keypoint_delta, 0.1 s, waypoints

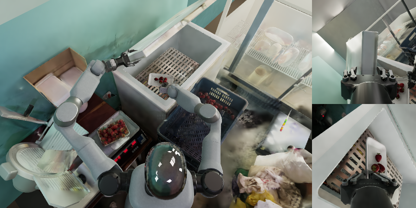R 77 1288 931, -25 70 67, 8 -67 74, 6. L -94 905 901, 78 19 59, 35 64 -68, 62. Camera 1449, 2 86 51, 100 -2 0

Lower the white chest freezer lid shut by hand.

R499545511502504494501512489 L500500500501503496499497503
